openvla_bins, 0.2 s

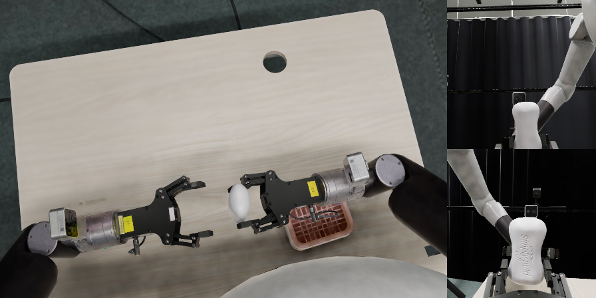R 32 88 881, -92 15 -37, -25 -94 24, 51. L -38 94 873, 94 -23 -26, 16 95 -26, 69. Camera 1092, 0 -25 -97

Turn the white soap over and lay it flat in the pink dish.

128 128 128 128 128 128 37 135 126 125 128 128 127 255
